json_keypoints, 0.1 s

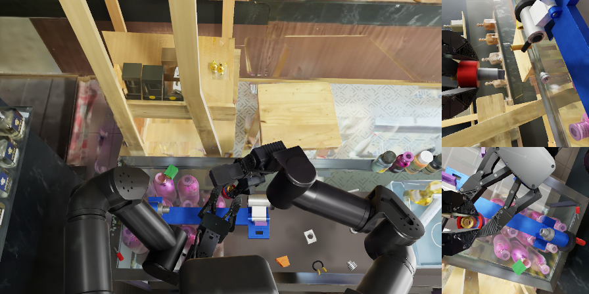R 393 -29 213, -5 32 -95, 92 38 8, 19. L 394 -28 188, 89 -32 -32, 38 91 16, 43. Camera 52 12 1342, 39 -1 -92, 2 -100 2
{"right": {"points": [398.3, -67.8, 327.0, 374.4, -36.9, 211.9, 410.7, -22.0, 215.1]}, "left": {"points": [287.2, 10.8, 226.9, 406.1, 0.9, 192.8, 381.9, -56.2, 183.1]}}

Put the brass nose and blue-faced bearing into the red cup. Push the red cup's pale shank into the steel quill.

{"right": {"points": [398.2, -67.9, 327.0, 369.2, -39.0, 211.4, 415.9, -19.8, 215.6]}, "left": {"points": [286.7, 9.5, 227.8, 397.2, -19.8, 190.1, 389.5, -38.0, 187.0]}}
